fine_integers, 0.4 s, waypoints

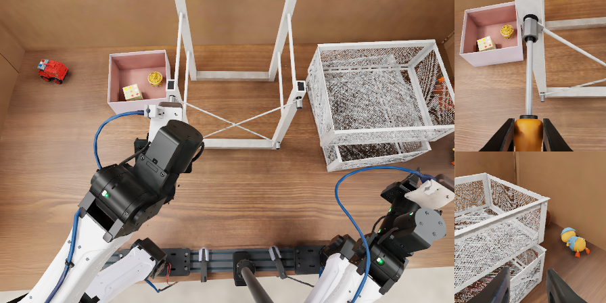R 175 -405 256, 75 -64 -18, -65 -76 0, 27. L 248 161 340, 73 7 -68, -1 -99 -11, 21. Camera 19 47 893, 33 -1 -94, -2 -100 0
17530,-40534,25627,19896,-7363,16577,2747,24800,16087,33987,-27948,867,-11998,2090

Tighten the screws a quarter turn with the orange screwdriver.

17530,-40534,25627,19910,-7372,16567,2776,25144,15947,33853,-27479,1169,-11721,0
